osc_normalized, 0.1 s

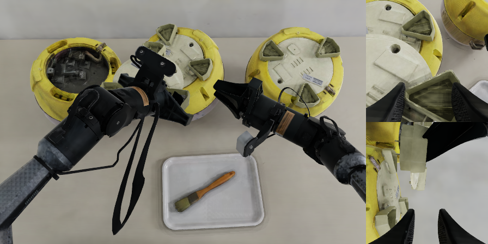R 346 -63 292, 54 84 -5, -1 6 100, 24. L 341 40 286, 56 -40 -73, -58 -82 1, 46. Camera -3 -11 863, 44 4 -90, 2 -100 -4

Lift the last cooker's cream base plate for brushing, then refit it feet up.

[0.000, 0.002, 0.001, 0.000, 0.000, 0.000, 0.50, 0.119, 0.134, 0.006, 0.049, -0.027, 0.158, 0.99]
